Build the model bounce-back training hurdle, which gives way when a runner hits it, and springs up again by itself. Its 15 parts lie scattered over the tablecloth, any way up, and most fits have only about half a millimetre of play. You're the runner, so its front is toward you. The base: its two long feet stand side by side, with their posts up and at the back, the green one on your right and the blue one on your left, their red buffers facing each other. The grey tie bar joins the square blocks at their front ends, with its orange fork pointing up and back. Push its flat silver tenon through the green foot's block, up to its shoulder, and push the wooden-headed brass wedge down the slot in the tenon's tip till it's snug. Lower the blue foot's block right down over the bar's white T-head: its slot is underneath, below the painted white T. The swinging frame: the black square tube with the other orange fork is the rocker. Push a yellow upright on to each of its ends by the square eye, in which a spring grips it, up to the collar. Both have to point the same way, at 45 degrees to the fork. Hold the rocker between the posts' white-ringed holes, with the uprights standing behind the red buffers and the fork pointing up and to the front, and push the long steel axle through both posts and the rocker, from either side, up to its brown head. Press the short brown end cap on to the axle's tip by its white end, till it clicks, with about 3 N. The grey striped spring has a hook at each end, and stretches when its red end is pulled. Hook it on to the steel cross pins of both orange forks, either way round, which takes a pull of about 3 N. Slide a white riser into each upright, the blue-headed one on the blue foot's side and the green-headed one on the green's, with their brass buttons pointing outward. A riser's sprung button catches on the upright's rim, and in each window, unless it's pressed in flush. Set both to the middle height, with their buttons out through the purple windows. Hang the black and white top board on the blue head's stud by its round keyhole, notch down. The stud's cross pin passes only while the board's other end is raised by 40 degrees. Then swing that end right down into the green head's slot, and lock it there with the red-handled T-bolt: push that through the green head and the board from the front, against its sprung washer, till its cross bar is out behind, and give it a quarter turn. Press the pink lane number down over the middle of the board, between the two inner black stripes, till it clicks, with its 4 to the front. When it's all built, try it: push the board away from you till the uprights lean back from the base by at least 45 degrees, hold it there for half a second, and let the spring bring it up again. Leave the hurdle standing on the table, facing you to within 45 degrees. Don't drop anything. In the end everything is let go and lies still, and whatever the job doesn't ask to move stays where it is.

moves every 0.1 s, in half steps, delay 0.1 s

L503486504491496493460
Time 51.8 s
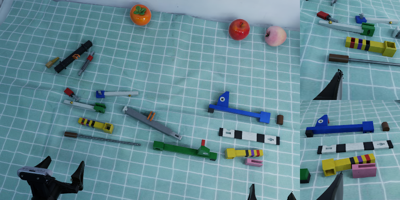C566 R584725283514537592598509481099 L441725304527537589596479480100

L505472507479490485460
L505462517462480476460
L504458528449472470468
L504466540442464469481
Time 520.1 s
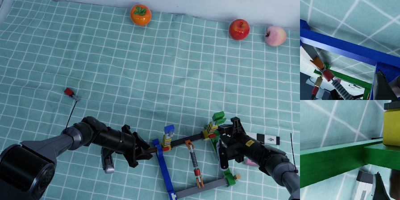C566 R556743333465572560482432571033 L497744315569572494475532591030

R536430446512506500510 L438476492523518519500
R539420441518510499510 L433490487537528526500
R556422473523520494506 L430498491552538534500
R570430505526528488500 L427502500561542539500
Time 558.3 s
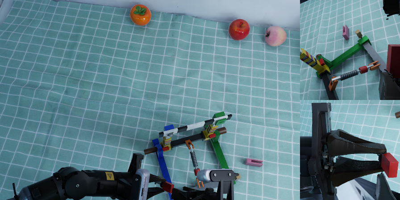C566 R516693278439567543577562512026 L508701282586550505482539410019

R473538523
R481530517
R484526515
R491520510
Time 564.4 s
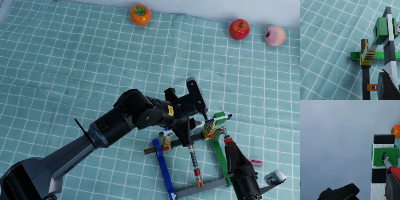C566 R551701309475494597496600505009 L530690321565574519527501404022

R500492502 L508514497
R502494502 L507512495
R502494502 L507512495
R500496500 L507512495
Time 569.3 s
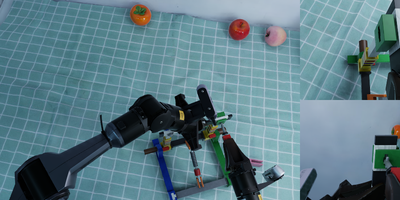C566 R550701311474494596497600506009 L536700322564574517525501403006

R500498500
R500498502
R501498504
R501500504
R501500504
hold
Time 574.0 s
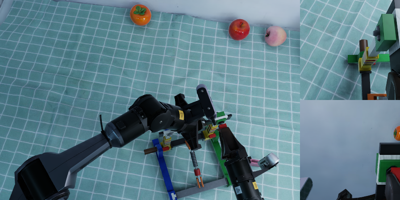C566 R548701319474493596497600506009 L536700322564575517525501403006

R499500504
R499500504
R499500504
R499500504
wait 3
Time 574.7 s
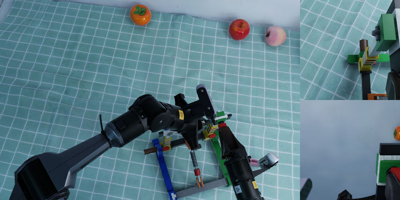C566 R548701319474494596497600506009 L536700322564575517525501403006

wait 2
R500500500503500493492
R500500502504500489492
R500498500511502466492
R500496500516504447492
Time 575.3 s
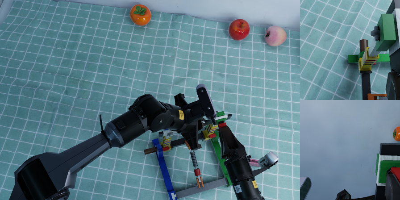C566 R548701320474494596501600507009 L536700322564575517525501403006

R500494500524506421492
R500496500527506406492
R500496500532506396492
R500494498533506391492
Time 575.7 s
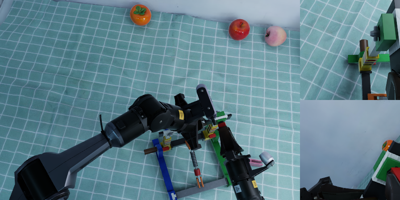C566 R548701320473494596542589518009 L536700322564575517525501403006

R502494498533506389492
R500496498531508390492
R500496498530506398492
R500496498527506406492
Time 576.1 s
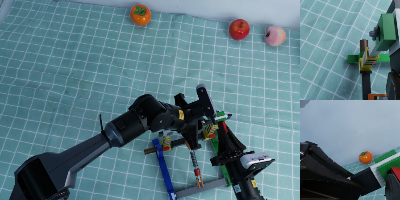C566 R548700320472495596585545528009 L536700322564575517525501403006

R502496498521504430492
R502498498517504445492
R502498498511502468492
R502496498506502485492
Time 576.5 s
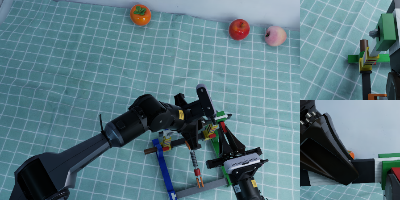C566 R548699320471496596595505529009 L536700322564575517525501403006

R502496498
hold
hold
hold
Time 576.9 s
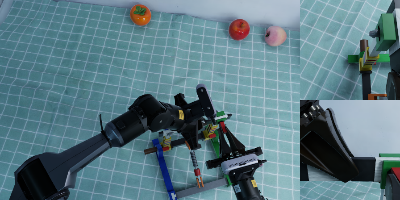C566 R548699320471496596596500529009 L536700322564575517525501403006

hold
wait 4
R502496498
R500498498502500500515 L502500500500500500517
R500498498502500500515 L500500500500500500517
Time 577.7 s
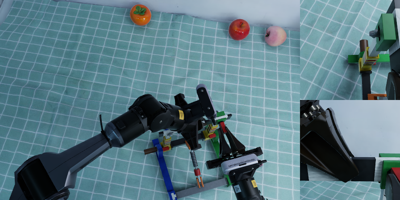C566 R548699320471496596596500529010 L536700322564575517525501403007

R500498498502500500511 L500500500500500500512
L497500507
L495500509
R498496500 L497500509
L497500507
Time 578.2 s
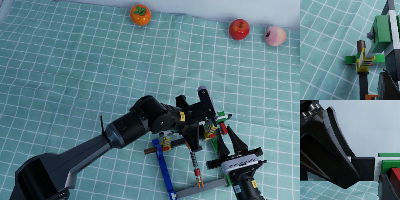C566 R548699320472496596596500529022 L537700321565574517524501403021

L499500504
L499502504
L499502504
L499500504
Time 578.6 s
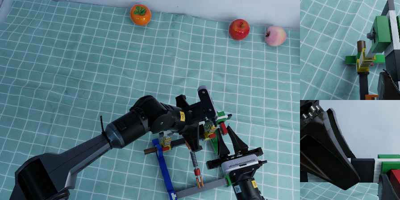C566 R548699320472495596596500528022 L537700321565574517524501403021

hold
hold
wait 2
R504500485 L488490500
R507500470 L478476500
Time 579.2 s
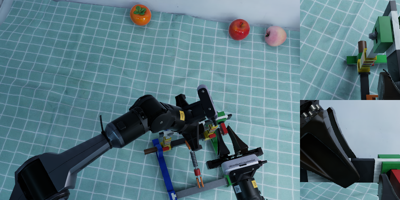C566 R548699320471495596596500529022 L536700321565574517524501403021

R515492457 L467454497499494496500
R523486452500502502500 L461434494499490492500
R527456467499506506507 L460402500493476479508
R532430485498510512507 L459382509487464470508
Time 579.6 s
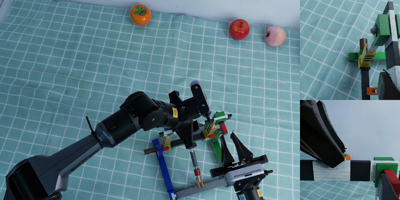C566 R551695314472492596596500528024 L532693321566573518527500404023

R531426503487510522500 L458370517479452461500
R527434514477506530500 L458368517474448454500
R535480531456510540500 L461392521464446455500
R544520544441514548500 L465414524458444456500
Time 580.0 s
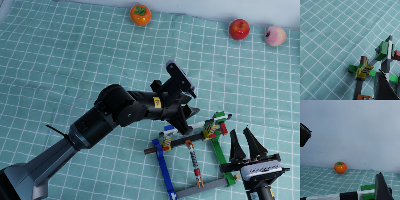C566 R556684314478495597597513522029 L525672325573561530549483415029

R548534543442518552500 L468438529452444457500
R549532537448520553500 L471452531449444458500
R551546526441524560500 L469456535448444456500
R555558517432528570500 L471454535448444454500
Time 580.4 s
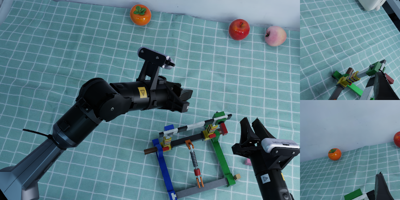C566 R564687321487519597590543504029 L520663330574554539566451442029

R553554502435532571500 L469452533450446453500
R549544490444534568500 L469450533450446451500
R554536481447538563500 L469456533450448451500
R557532475449540559500 L471462535450448451500
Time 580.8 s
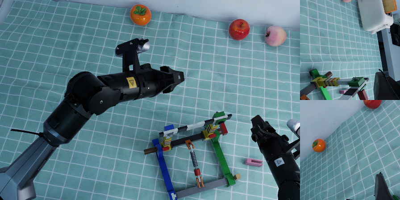C566 R572696322491547588565570469029 L514657336573550547563425482029

R557528466448544557500 L476490542446450456500
R554526461448546557500 L483514547443450461500
R555522453448548555500 L489544555442454469500
R552518445450550555500 L497566559441456475500
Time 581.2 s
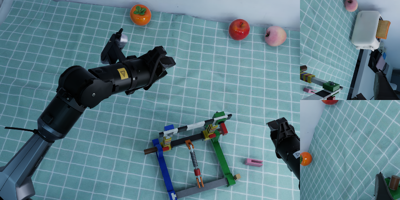C566 R582700317493567574529573438029 L510656343569550553544413524029

R548524444449550551500 L500564551452464481500
R542530447449548549500 L500554538463472486500
R531566465446534541500 L500532522480484491500
R523596480445520535500 L500518512491492495500
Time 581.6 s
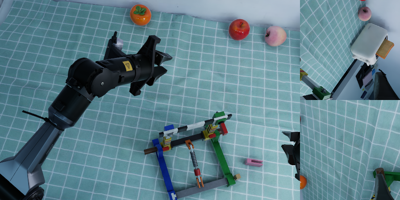C566 R589704310490582557491556418029 L509665350564557552528420553029

R509630490446506531500 L501512508496496499500
R501646494446500527500 L503510506
R492646487449496524500 L503510506
R487642480451494522500 L503506504
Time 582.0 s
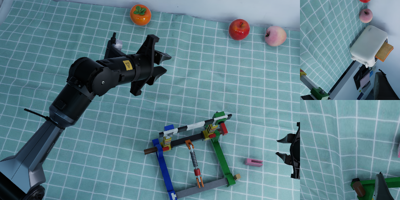C566 R591724309477592531480527406029 L509666351563557552526421555029

R486612476462494516500 L501506504
R486584476470494513500 L500504502
R491546481483496507500
R493522485490496504500
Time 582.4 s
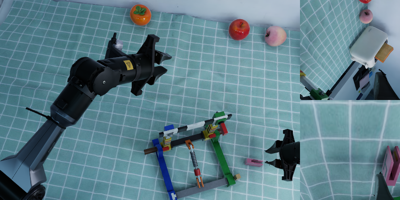C566 R589742307468594512480506402029 L509667351563557552525421556029

R496508487494498501500
R496504488
R496504488
R496504488
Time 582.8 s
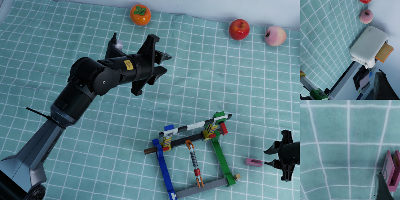C566 R589744307467594511480505402029 L509667351563557552525421556029

R496502488
R496500490
R497500494
R497500496
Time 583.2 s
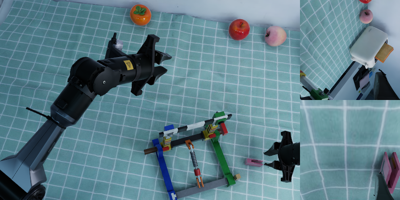C566 R589744306468594510481504402029 L509667351563557552525421556029

R497498496
R497498496
hold
hold
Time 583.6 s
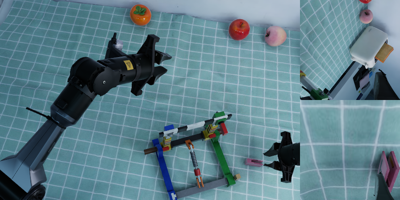C566 R589744306467594509481503402029 L509667351563557552525421556029

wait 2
R494512501
R488526504
R483540507500502500500
R484548511
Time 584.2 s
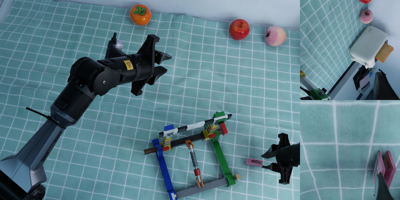C566 R587746304466594506482500402029 L509667351563557552525421556029

R486546514
R488542516504504499500
R490534512
R494524513
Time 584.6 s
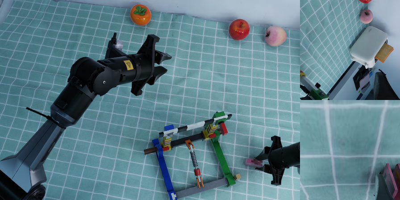C566 R584753305467594506481499402029 L509667351563557552525421556029

R498514512
R500508512
R502504510
R502502510
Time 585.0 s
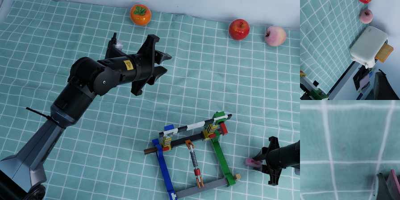C566 R584755305467594506480499402029 L509667351563557552525421556029

R502502510
R502502510
R501502508504500499471
R501500504504500499471
R500500502502500500485
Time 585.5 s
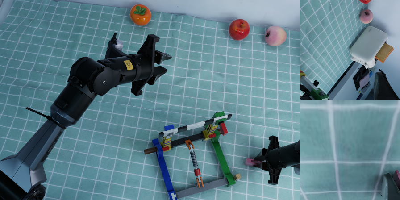C566 R584756306467594508480501402014 L509667351563557552525421556029

R500500500500500500488
R500500500500500500488
R500500500500500500488
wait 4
R500486502 L518514511
R501470504502500500490 L536528523
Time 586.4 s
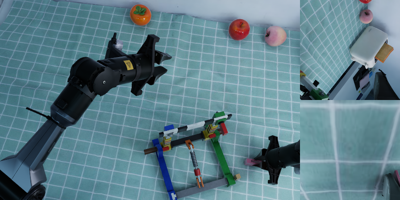C566 R584756306467594508480501402013 L509667352563557552525421556029

R501448520508500497490 L532522521
R500426535515500493490 L522508511
R496408565526500488490 L510490500
R491398584536498484490 L506482497506502497500
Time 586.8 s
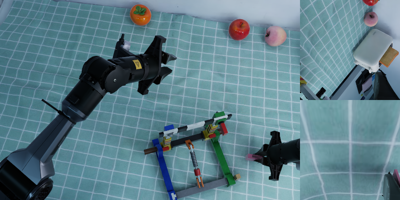C566 R583749310469594514480508402013 L513673355562559551526423558029

R483388596544498485490 L506484497
R478380601548500484490 L504484497
R471372598551502488490 L504488497
R467364595553502489490 L502490498
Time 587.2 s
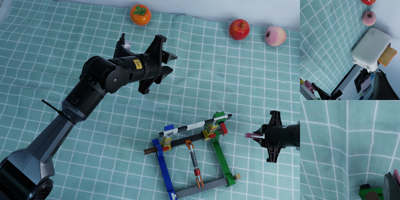C566 R580733325475591533484530406013 L513672355562558552526422557029

R463358581554502493490 L500494498
R457352574552502496490 L500494498
R453348562551502500490
R450344555551500502490
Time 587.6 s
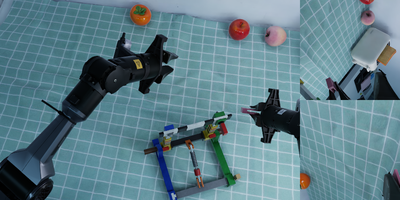C566 R573714338478580556486554417013 L513671355563558552526421556029

R443350546550500506490
R436354541548498508490
R414382544539498516490
R397406549534496521490
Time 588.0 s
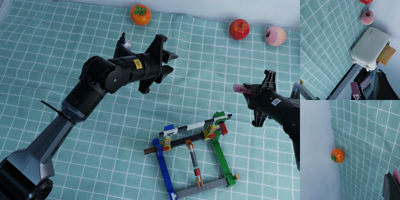C566 R562694346475564573485572432013 L513671355563557552526421556029

R378430550527494526490
R369448552521494529490
R369460544517494528490
R374462535515494528490
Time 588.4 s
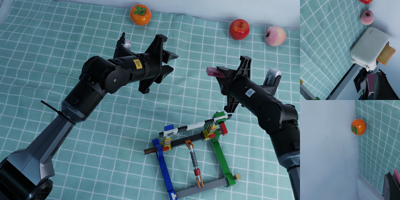C566 R541685353464551578479577440013 L513671355563557552526421556029

R399464525512496524490
R422466519511496518490
R458470513508500513490
R483472509507502507490
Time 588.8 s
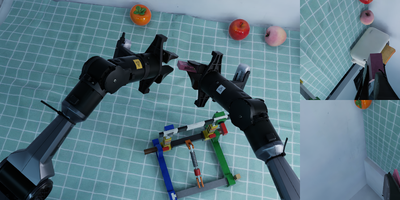C566 R524684356456544578473576441013 L513671355563557552526421556029

R497474507507502505490
R501476508507502503490
R501476508507502503490
R501476506506502501490
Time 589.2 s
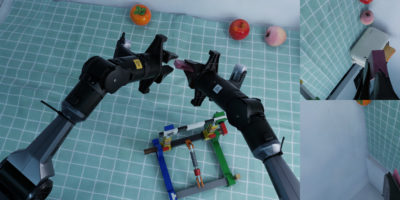C566 R523683356456543578471576442013 L513671355563557552526421556029

R501480506506500501490
R503488504
R502494502
hold
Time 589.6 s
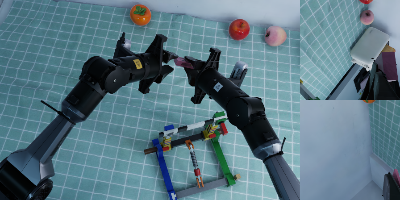C566 R522681357455541580470577444013 L513671355563557552526421556029

hold
hold
hold
L509508507498500498500
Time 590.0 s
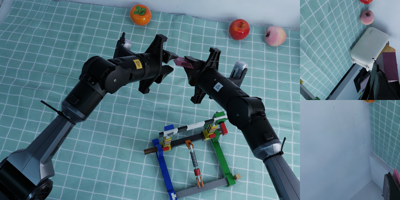C566 R522681357455541580471577444013 L513671355563557552526421556029

L518516513
L525524518
L532534521
L528532522
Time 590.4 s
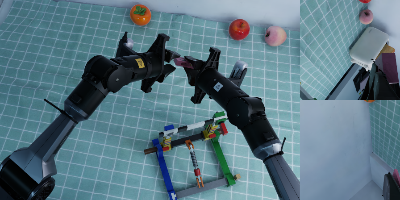C566 R522681357455541580471577444013 L515672356563557552526421555029

L524526520
L514518514
L510512511
L505510507
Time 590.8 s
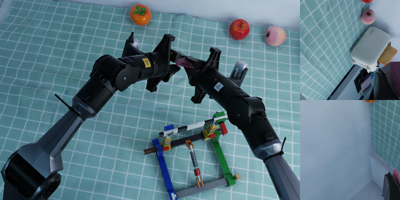C566 R523681357455541580471577444013 L518675357563557552526421555029

L505510507
L505512507
L505512507
L503510506498500500471
L501506504498500500471
L500502502500500500485
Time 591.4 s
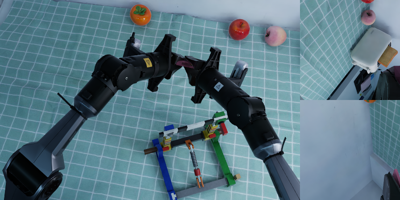C566 R523681357455541580470577444013 L519676358563558552526421556014

L500502502500500500487
L500502502500500500487
L500502502500500500487
L500502502
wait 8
R498500498500500500514
R498502498500500500512
R500500500500500500508
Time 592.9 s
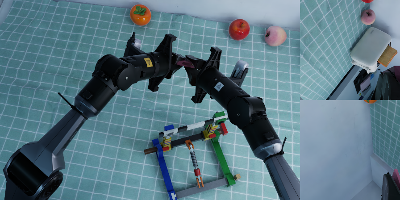C566 R523681358455541580470577444019 L519676358563558552526421556013

R500500500 L498496498
L497492496
L497494496
R508494489 L497494496
R516488475 L498494498
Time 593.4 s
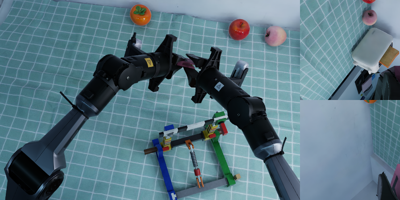C566 R523680357455540580470577444024 L519677359563558551526422556013

R524484462 L498494498
R527486455 L498496498
R523494470
R514504486
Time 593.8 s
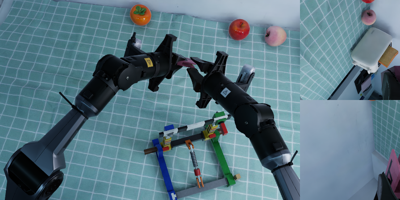C566 R525676352455539580470578445024 L519676359563558552526421556013

R509510494
R508514497
R506512497
R506512499
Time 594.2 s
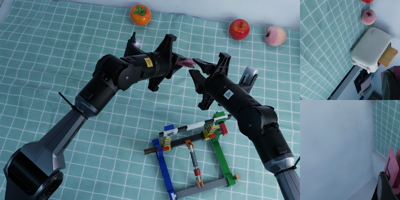C566 R526676351455539580470578445024 L519676358563557552526421556013

R504508499
R504506499
hold
hold
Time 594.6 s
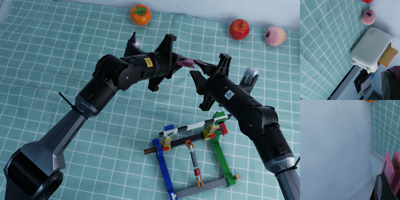C566 R527677351455540580470578444024 L519676358563557552526421556013

hold
hold
R501494482508496487482 L504500489510512509490
R500488464514490473481 L509500480519522517490
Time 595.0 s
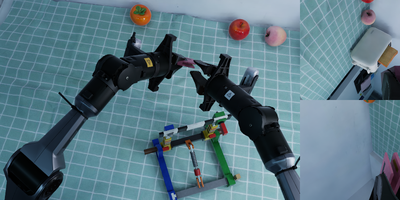C566 R527677350455540580471578444018 L519676358563557552526421555013

R504482439525482455493 L517502467531540531490
R508478424533474440500 L525506453541552540490
R515482417538472433500 L528504447546560543490
R519486416539472431500 L526500447549562543490
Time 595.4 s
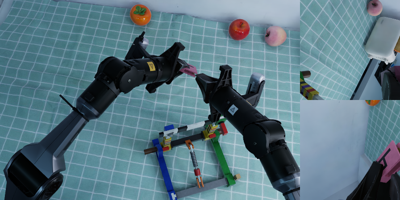C566 R530674341457540581494588454001 L522677353565560547548420536013

R523490417539474429500 L522498448551562542490
R526492421539476429500 L522498448553564540490
R527506427537476427500 L520498448553564540490
R530520432533476426500 L518496450553564538490
